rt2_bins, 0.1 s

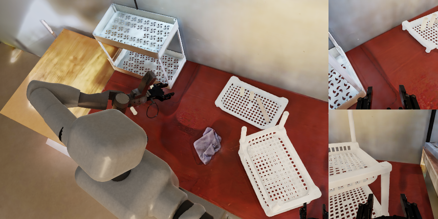R 282 -518 125, 91 40 -9, 41 -91 0, 52. L 423 219 108, 79 -32 -52, -40 -91 -5, 51. Camera 0 -347 1240, 25 41 -88, 57 -80 -20

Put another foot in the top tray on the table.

0 128 128 128 128 128 128 66 126 164 123 126 129 157 68
